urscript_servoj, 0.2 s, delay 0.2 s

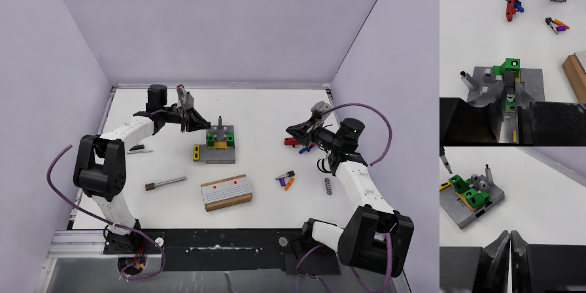R joints -14 70 41 11 -58 -17, 346 -248 209, 69 70 -18, 71 -71 0, 0. L joints -14 107 73 2 74 30, 388 57 180, 1 -99 -16, -100 -1 2, 13. Camera -109 13 853, 51 -1 -86, -1 -100 1
servoj([-0.2515, 1.2162, 0.7089, 0.1890, -1.0050, -0.3002]) # right
rq_move(255) # right
servoj([-0.2394, 1.8636, 1.2679, 0.0393, 1.2876, 0.5280]) # left
rq_move(219) # left

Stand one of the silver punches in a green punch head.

servoj([-0.2431, 1.8596, 1.2568, 0.0716, 1.2938, 0.5211]) # left
rq_move(255) # left
